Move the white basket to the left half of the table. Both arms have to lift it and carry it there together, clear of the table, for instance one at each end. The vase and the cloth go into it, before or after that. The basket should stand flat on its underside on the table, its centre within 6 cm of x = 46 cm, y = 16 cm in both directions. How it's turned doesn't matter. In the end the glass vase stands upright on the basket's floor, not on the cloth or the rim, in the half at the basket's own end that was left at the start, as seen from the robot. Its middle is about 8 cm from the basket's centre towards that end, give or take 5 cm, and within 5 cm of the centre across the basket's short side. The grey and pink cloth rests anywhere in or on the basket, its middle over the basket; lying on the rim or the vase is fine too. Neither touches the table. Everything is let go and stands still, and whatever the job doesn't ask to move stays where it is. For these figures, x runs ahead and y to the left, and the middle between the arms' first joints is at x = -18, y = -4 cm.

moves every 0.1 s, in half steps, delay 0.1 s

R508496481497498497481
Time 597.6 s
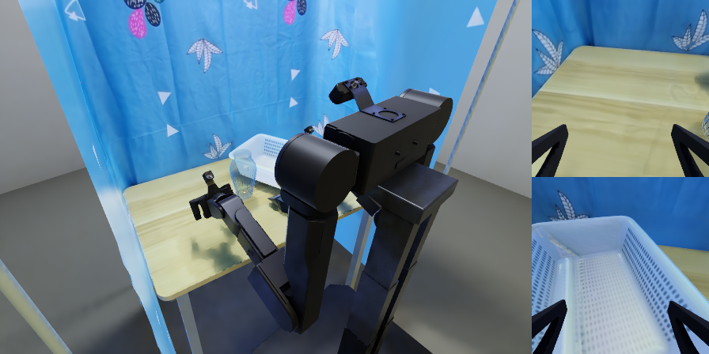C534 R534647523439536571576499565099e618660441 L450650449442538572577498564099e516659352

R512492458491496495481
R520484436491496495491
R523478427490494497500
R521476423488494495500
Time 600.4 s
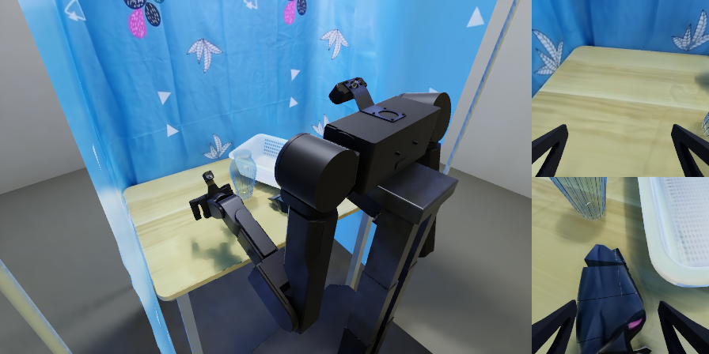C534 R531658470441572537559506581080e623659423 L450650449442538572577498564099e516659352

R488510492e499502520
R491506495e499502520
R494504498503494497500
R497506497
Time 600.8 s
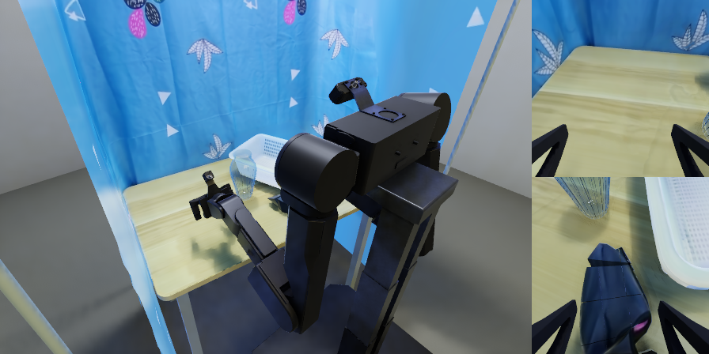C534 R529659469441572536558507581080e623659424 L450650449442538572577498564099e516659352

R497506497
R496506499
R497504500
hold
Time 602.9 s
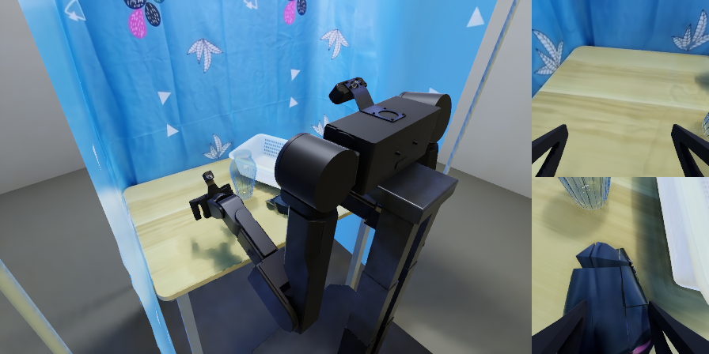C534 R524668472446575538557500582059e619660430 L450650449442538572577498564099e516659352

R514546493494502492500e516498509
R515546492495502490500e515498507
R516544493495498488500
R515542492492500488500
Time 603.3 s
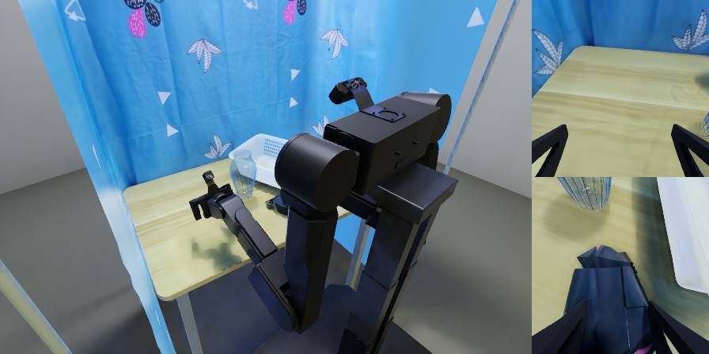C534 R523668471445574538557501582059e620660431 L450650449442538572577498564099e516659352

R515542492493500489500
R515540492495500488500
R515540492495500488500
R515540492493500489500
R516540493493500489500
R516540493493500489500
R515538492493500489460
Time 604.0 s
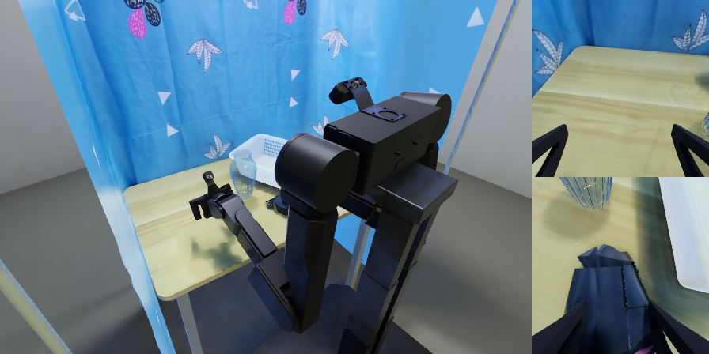C534 R523669471445575538557501582059e620660431 L450650449442538572577498564099e516659352

R515538495493500489460
R517538496495502488460
R517536496495502490470
R517536496495500490470
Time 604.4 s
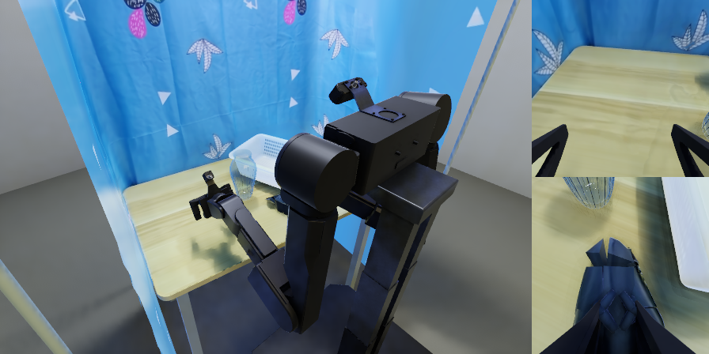C534 R523669471445575537557501582031e620660431 L450650449442538572577498564099e516659352

R517536496495500490470
R517536496495502490490
R517536496495502490490
R517536496495502490490
R515536495493502489490
R515536495493502489490
R515536495493502489490
R515536495495500490490
R515534495495500490490
R515534495495502490490
R515534495495502490490
R515514492497500495490
R515494489500498500490
R516450485505494510490
R514412483510492519490
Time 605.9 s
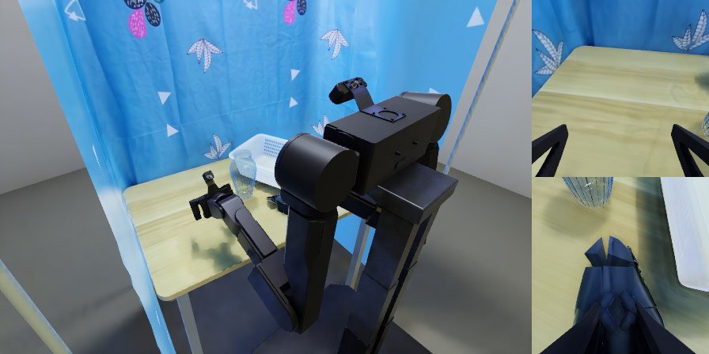C534 R524669471445575537556500583031e621660432 L450650449442538572577498564099e516659352

R504376483514490530490
R499366483516490534490
R501366483517490533490
R503366484515490531490
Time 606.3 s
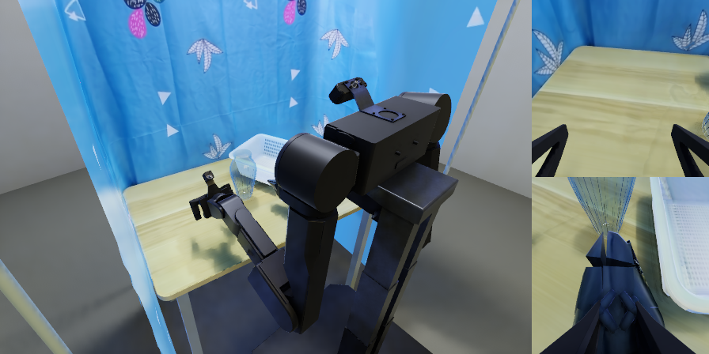C534 R525649468432562539550500586031e623659434 L450650449442538572577498564099e516659352

R501364498514486533490
R500362513516484534490
R504396545515486523490
R503428561508486515490
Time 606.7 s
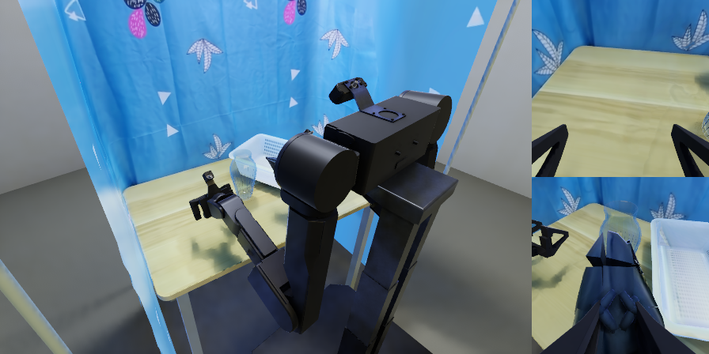C534 R523627467417545534539502592031e621659443 L450650449442538572577498564099e516659352

R506450576511490509490
R503470576506490505490
R499490581503490500490
R500502589503492497490
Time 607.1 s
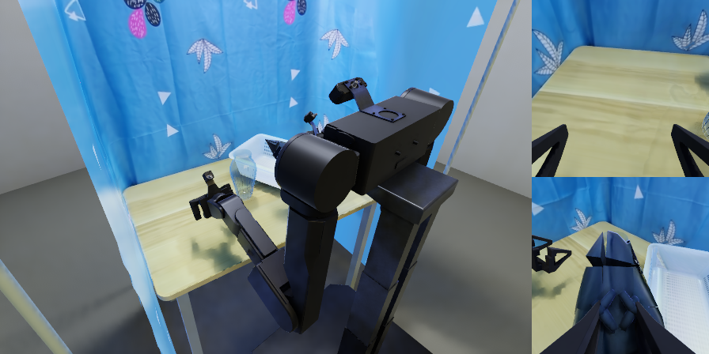C534 R523618479411539525527501596031e623653463 L450650449442538572577498564099e516659352

R501502561
R502504559501498496490e511480533
R496498560498488499490
R499496591501492498490
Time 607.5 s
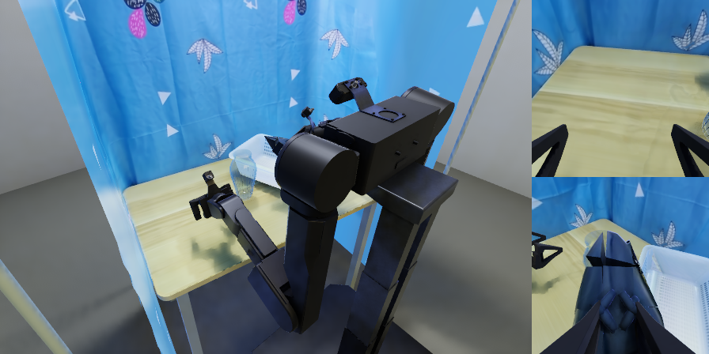C534 R523618489410540517519501598031e628647474 L450650449442538572577498564099e516659352

R503502571
R499506560497498497490
R495500559497488500490
R500498589500492497490
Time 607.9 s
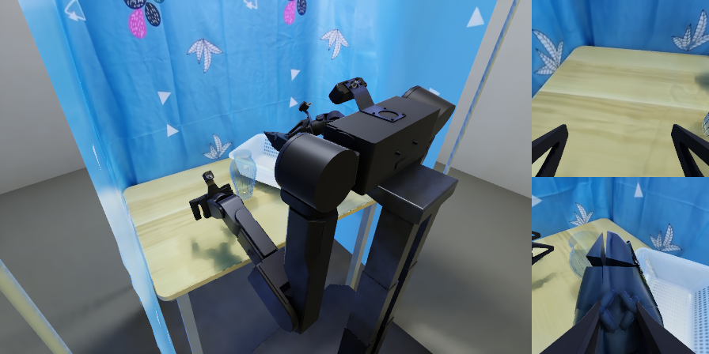C534 R522619501409541510511500599031e630641483 L450650449442538572577498564099e516659352

R504500569
R500516558498498493490
R496526554499488492490
R498532580499492489490
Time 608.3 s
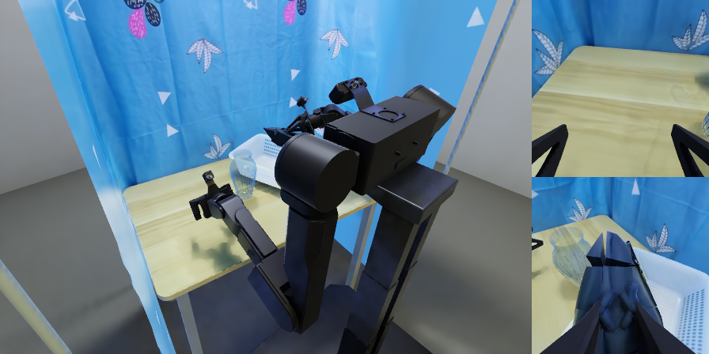C534 R522620513410544505505499600031e631635490 L450650449442538572577498564099e516659352

R500522555496498492490
R500542531495500488490
R497560516496494483490
R498574527495496478490
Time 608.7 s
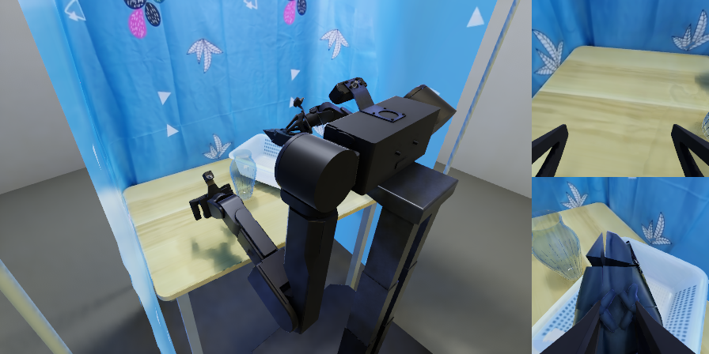C534 R521626522414551501501499600031e631630496 L450650449442538572577498564099e516659352

R501544524499500486490
R501544511499502486490
R503560500500500482490
R500576497497500479490
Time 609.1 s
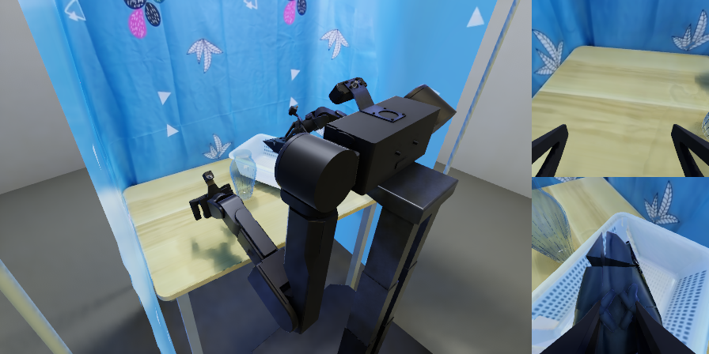C534 R522637525421561501500499600031e629628497 L450650449442538572577498564099e516659352

R497550495498500487490
R492544494498500490490
R491546489498498490490
R489550485495498488490
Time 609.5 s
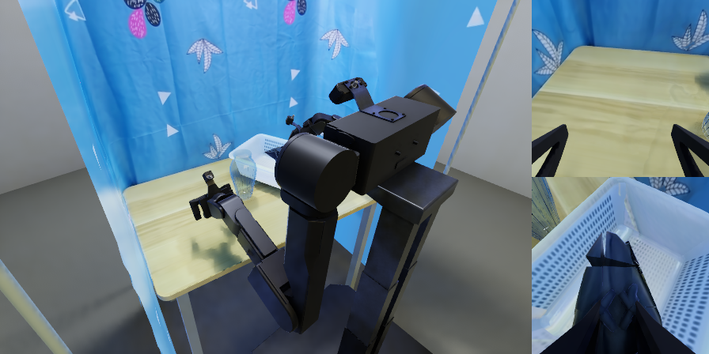C534 R523648527429570502501498600031e628628498 L450650449442538572577498564099e516659352

R488538487495498490490
R485528490497498495490
R485516493
R486514488498498499490
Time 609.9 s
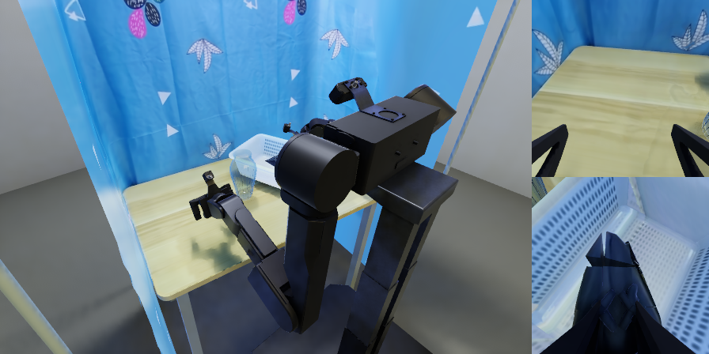C534 R524655527435576501501500600031e627629498 L450650449442538572577498564099e516659352

R486514488498498499490
R485516487497498497490
R485514487
R485514487498498499490
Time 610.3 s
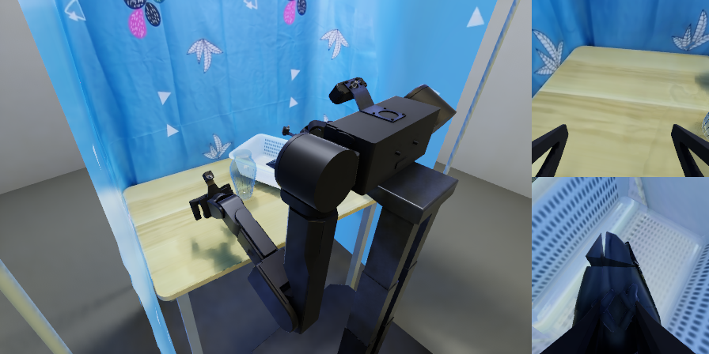C534 R524659527437578501501499600030e626629498 L450650449442538572577498564099e516659352

R486514488
R486508488
R486502488
R486500488
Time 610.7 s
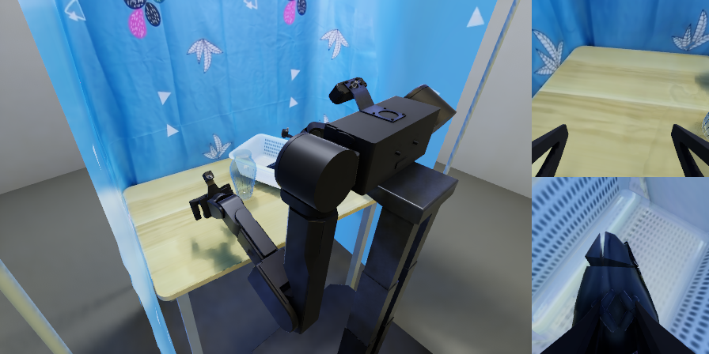C534 R524661527439579501501499600022e625630498 L450650449442538572577498564099e516659352

R486498488499500502486
R486498488499500502491
R485498487497498503491
R488498490497498503491
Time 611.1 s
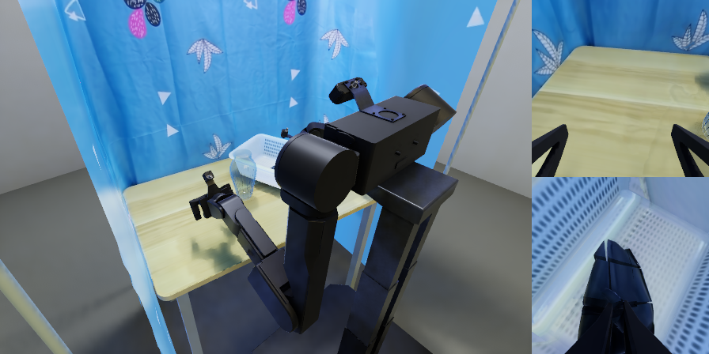C534 R523661526439579501501500600010e625630498 L450650449442538572577498564099e516659352

R494498495
R497498497
hold
R497498497
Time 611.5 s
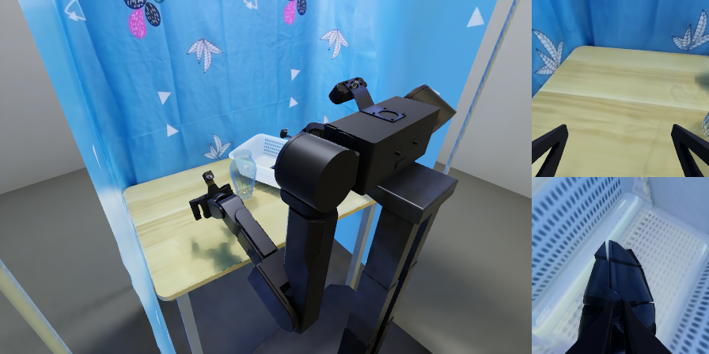C534 R522661525438579500500500600010e624630497 L450650449442538572577498564099e516659352

hold
hold
hold
hold
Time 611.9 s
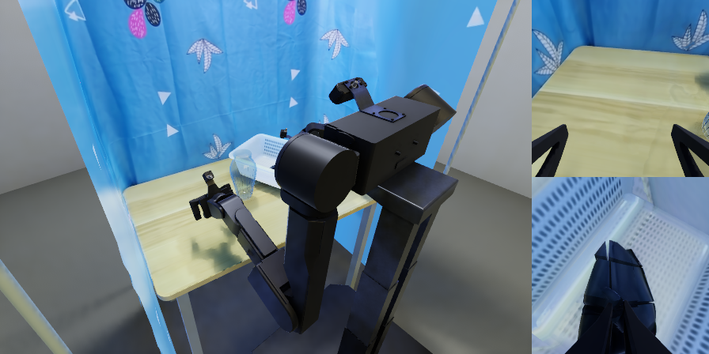C534 R522661525438578500500500600010e624630497 L450650449442538572577498564099e516659352

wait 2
R500498500500500500540
R500496500500500500540
R498478499500500506540
R498462499501502511540
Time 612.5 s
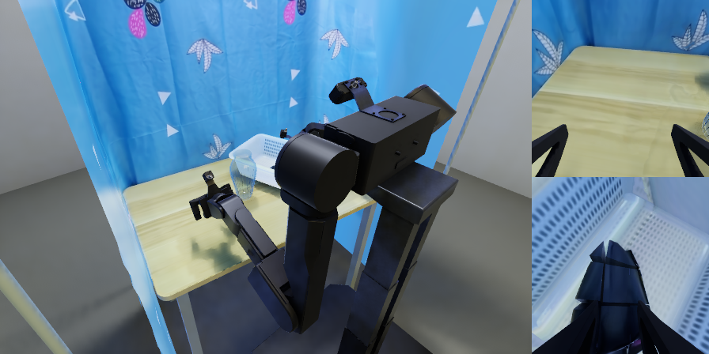C534 R522661525438578500500501600045e624631497 L450650449442538572577498564099e516659352

R495436485503506524540
R493422471505508531534
R494438442504506529518
R487454431504506527507
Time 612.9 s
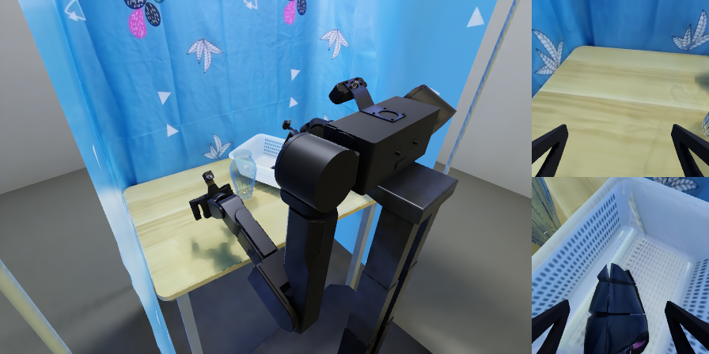C534 R520649522426567504506500600096e626633494 L450650449442538572577498564099e516659352

R483466430505504522500
R482470429505504522500
R483470430506506524500
R482474422503506524500
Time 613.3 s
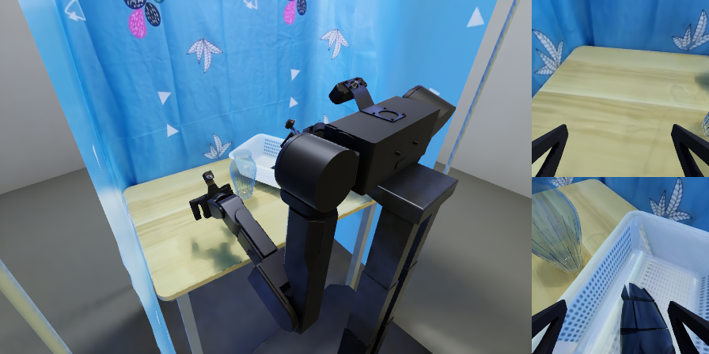C534 R516642511417554511512498599099e627640485 L450650449442538572577498564099e516659352

R482474419502506523500
R484470423503506524500
R483470425503506524500
R492484451501502514500
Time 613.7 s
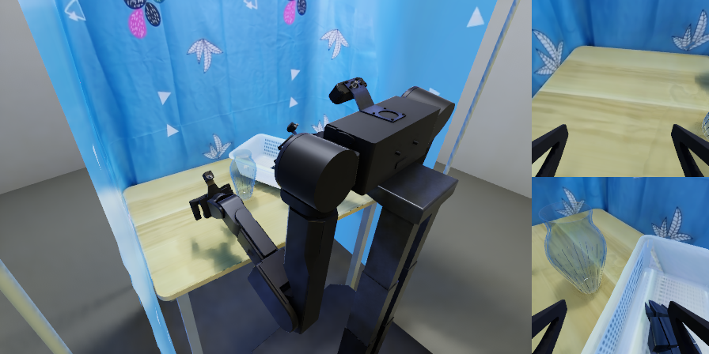C534 R512637498410539518519498598099e626648473 L450650449442538572577498564099e516659352

R492488454500500513500
R494488461502504513500
R492488448501504511500
R492490454499502510500
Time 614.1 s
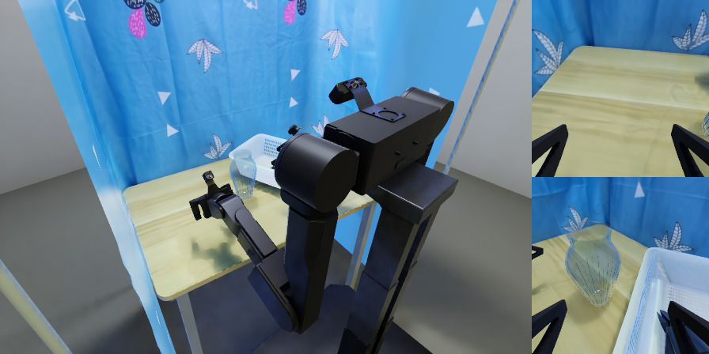C534 R510634490407530521522499598099e624653465 L450650449442538572577498564099e516659352

R494488466502502510500
R498494477
R498496477499500504500
R500494482
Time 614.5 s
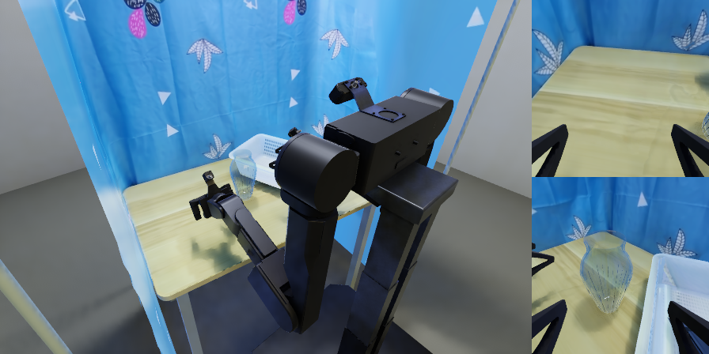C534 R508633485406525523523499597099e622655459 L450650449442538572577498564099e516659352

R500498479500502506500
R500496479
R498498477499500504500
R500494484
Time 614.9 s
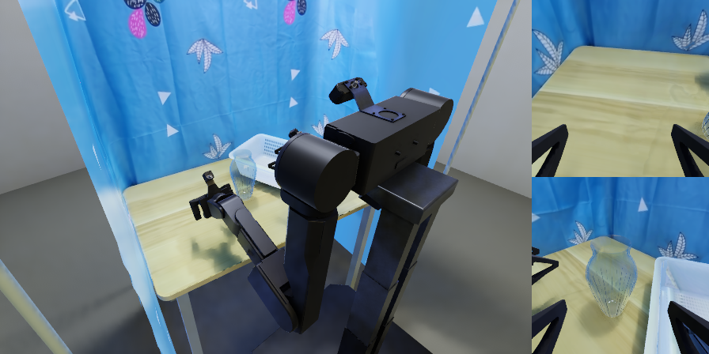C534 R507632482405522524525500597099e621656456 L450650449442538572577498564099e516659352

R502498488
R504500493
R502500494
R502500494
R504500495
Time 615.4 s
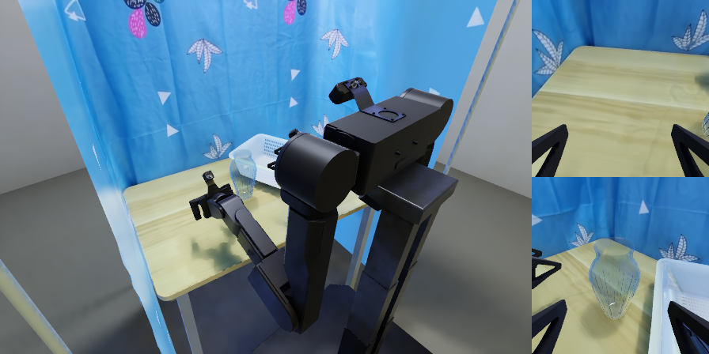C534 R507631481405521524525500597099e621657455 L450650449442538572577498564099e516659352

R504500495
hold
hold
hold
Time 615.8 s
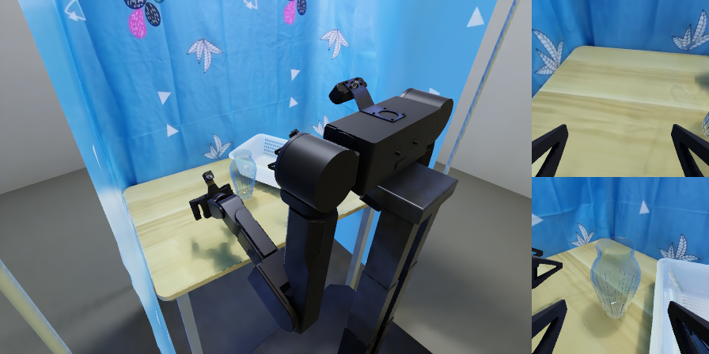C534 R507631481405521524525500597099e621657455 L450650449442538572577498564099e516659352

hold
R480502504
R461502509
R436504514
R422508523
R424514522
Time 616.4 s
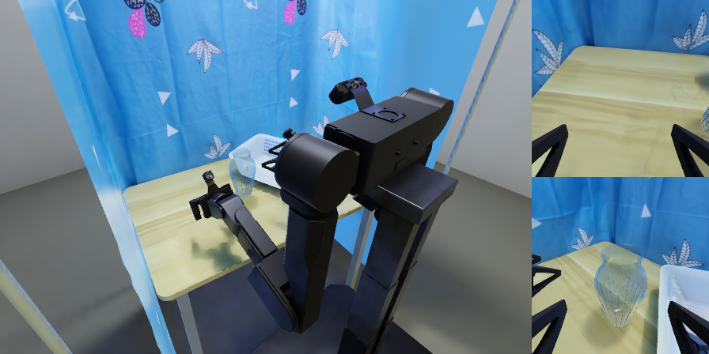C534 R502630481405519524524500597099e615657456 L450650449442538572577498564099e516659352

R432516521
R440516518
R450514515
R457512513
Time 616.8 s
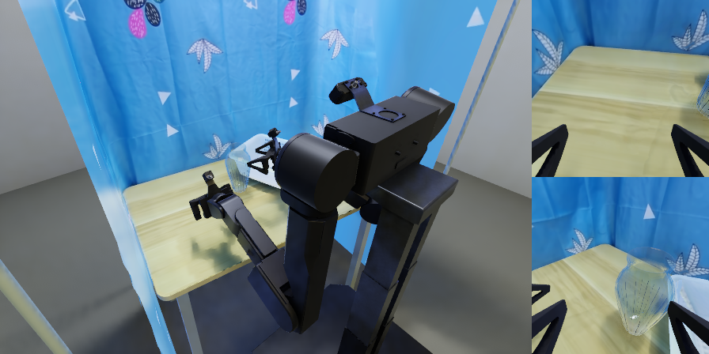C534 R488631484405520524524500597099e603657459 L450650449442538572577498564099e516659352

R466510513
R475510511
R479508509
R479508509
